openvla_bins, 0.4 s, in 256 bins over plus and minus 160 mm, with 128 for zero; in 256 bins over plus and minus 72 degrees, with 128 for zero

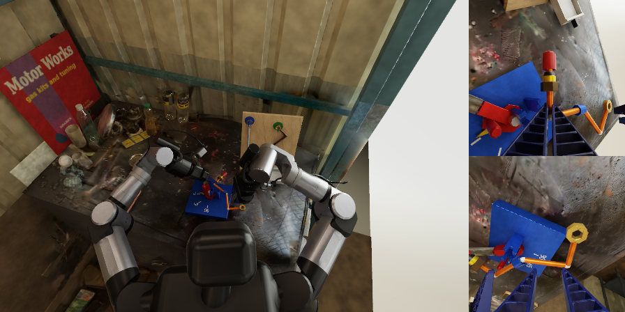R 0 170 997, -28 52 81, 24 85 -47, 31. L -84 113 1074, 73 36 58, 61 3 -79, 7. Camera 1040, 0 -63 -78

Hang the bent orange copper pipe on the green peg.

131 136 122 123 132 132 74 128 128 128 128 128 128 0
